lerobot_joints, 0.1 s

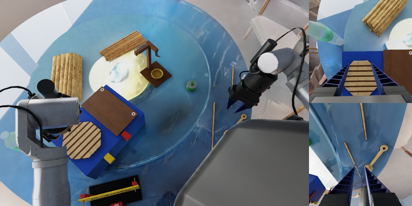R joints 21 -49 -33 -101 -75 95 -37, 155 -463 51, 9 24 -97, -94 -30 -16, 33. L joints -73 17 -27 -62 29 92 48, 564 65 164, 42 2 -91, 5 -100 1, 70. Camera 161 37 825, 31 -34 -89, -74 -67 0
{"right_j1.pos": 20.6, "right_j2.pos": -49.0, "right_j3.pos": -33.0, "right_j4.pos": -101.0, "right_j5.pos": -75.3, "right_j6.pos": 95.0, "right_j7.pos": -36.7, "right_grip.pos": 32, "left_j1.pos": -73.3, "left_j2.pos": 17.0, "left_j3.pos": -27.4, "left_j4.pos": -62.0, "left_j5.pos": 28.9, "left_j6.pos": 92.3, "left_j7.pos": 48.5, "left_grip.pos": 68}

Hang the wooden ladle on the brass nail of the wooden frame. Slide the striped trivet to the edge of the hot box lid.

{"right_j1.pos": 21.5, "right_j2.pos": -48.4, "right_j3.pos": -34.2, "right_j4.pos": -87.6, "right_j5.pos": -76.9, "right_j6.pos": 96.4, "right_j7.pos": -34.1, "right_grip.pos": 30, "left_j1.pos": -74.6, "left_j2.pos": 19.1, "left_j3.pos": -31.7, "left_j4.pos": -61.8, "left_j5.pos": 32.9, "left_j6.pos": 90.9, "left_j7.pos": 46.4, "left_grip.pos": 68}
